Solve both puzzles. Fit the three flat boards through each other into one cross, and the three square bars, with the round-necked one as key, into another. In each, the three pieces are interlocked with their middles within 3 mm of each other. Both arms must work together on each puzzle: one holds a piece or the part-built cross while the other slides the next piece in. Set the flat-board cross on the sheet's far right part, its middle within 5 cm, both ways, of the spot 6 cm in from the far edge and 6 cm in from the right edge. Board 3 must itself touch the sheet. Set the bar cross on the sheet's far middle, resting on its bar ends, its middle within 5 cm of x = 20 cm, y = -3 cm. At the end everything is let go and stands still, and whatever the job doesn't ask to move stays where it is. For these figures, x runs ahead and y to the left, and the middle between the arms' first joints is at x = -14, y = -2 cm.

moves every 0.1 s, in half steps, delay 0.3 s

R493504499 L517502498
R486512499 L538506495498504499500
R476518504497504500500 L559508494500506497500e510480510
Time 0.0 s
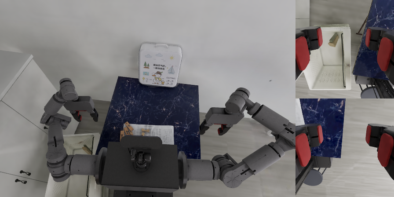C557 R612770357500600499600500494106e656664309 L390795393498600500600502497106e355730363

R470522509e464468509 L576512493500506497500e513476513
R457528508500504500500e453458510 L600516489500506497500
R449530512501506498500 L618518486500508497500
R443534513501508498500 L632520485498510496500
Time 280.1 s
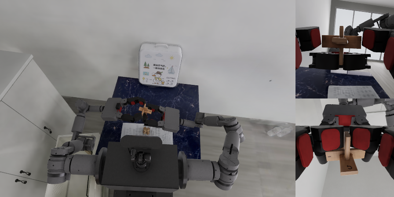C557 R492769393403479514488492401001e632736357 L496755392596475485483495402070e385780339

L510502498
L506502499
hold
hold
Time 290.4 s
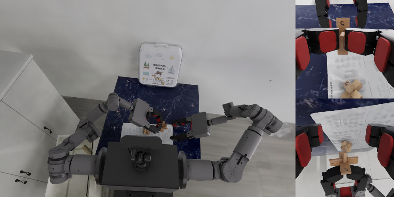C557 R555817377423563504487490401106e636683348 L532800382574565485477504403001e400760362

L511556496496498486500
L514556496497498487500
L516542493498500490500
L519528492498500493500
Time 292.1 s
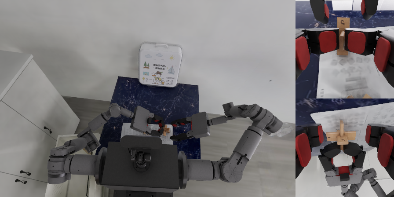C557 R555817377423563504487490401106e636683348 L538819381582555485480504402001e398774351

hold
L489494507500500500540
L481486513500500500540
L480484509500500500540
L478484508500500500540
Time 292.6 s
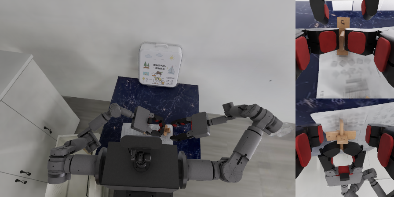C557 R555817377423563504487490401106e636683348 L538819381582555485479504402003e398773351

L478484508500500500540
L476484507500500500536
L475480505500498500538
L475474505500498500513
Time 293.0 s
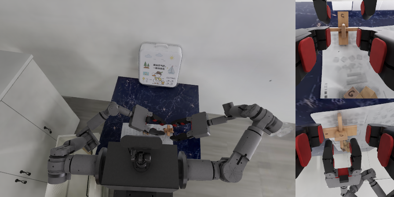C557 R555817377423563504487490401106e636683348 L534816383582555485479504402074e395772352

L478468505
L478464505
L486478504
L494494501
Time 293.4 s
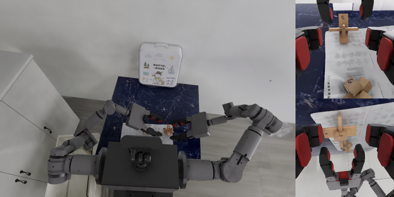C557 R555817377423563504487490401106e636683348 L529810384582555486480504402106e392771353

hold
hold
hold
hold
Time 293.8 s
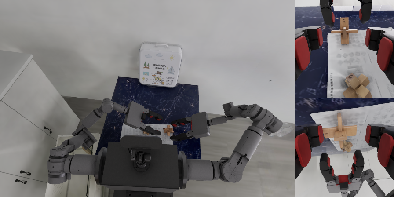C557 R555817377423563504487490401106e636682347 L527807384582556486480505402075e390768356

R498494499 L493502502506504505460
R498486499 L486502501512508510460
R501474498 L475496505523514519460
R506468499 L468492507532520527460
R507464501 L459496515536522532496
R508464499 L453504516536524535478
R507464501e486476491 L450506516536528538500
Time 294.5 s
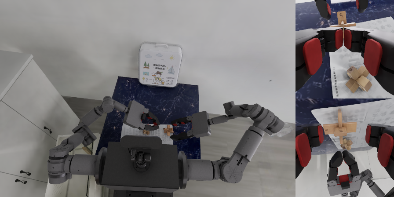C557 R556812377423563504487490401106e636679346 L522808385572568488470516406027e392762361

R506466499e484478494 L453504513533530538500
R503474500 L453506510529532537500e574438520
R503482500 L452510507528534539500e582450508
R503492500 L455516504524534540500
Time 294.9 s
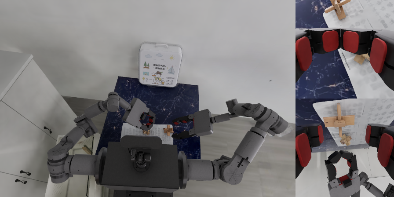C557 R557805377423563504487490401106e635674343 L512809387550587495446526420001e401746369

L455518507522534539500
L462520505517528532500e571478486
L472522503514524527500e566502479
L487526494507514516500
